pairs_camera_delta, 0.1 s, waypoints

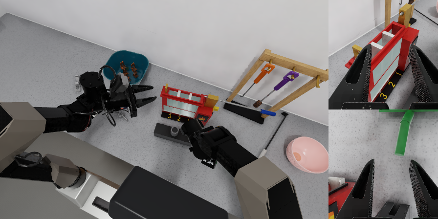R 215 155 608, 56 20 81, -33 94 0, 39. L -44 -55 520, 94 -22 26, 31 86 -40, 40. Camera 727, 0 -42 -91

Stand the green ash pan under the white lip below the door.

R: position x=+3 y=+12 z=+4 rotation rx=-2.0 ry=-0.6 rz=+8.2 grip=+1 | L: position x=+0 y=+0 z=+1 rotation rx=-0.5 ry=-0.6 rz=-0.1 grip=+1
